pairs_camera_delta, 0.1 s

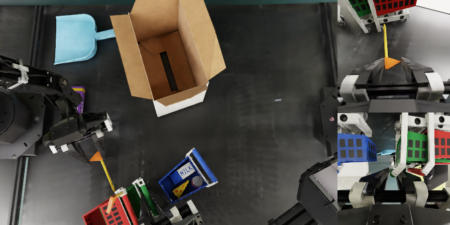R -43 192 648, -44 -59 68, -87 48 -14, 11. L -192 112 752, 31 84 44, -93 37 -6, 33. Camera 802, -3 -24 -97

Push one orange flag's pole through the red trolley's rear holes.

R: position x=+0 y=+0 z=+0 rotation rx=-0.1 ry=-0.1 rz=+0.0 grip=-11 | L: position x=-2 y=+6 z=-3 rotation rx=+0.1 ry=+0.3 rz=+0.1 grip=-10
